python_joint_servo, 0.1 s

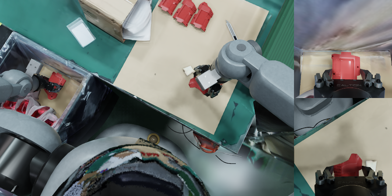R joints 18 53 -73 102 -5 -10 -67, 378 -70 57, -5 11 -99, 58 82 6, 71. L joints 76 -17 18 -82 -76 7 -3, 176 508 -181, 26 -2 -97, -7 -100 1, 70. Camera 112 18 993, 15 7 -99, 42 -91 0
right.servo_j([0.321, 0.917, -1.278, 1.773, -0.095, -0.169, -1.163])
right.gripper.move(0.071)
left.servo_j([1.333, -0.288, 0.320, -1.426, -1.330, 0.129, -0.052])
left.gripper.move(0.070)

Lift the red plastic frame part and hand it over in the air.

right.servo_j([0.280, 0.843, -1.214, 1.831, -0.018, -0.186, -1.068])
right.gripper.move(0.031)
left.servo_j([1.321, -0.407, 0.272, -1.301, -1.236, 0.162, -0.011])
left.gripper.move(0.029)
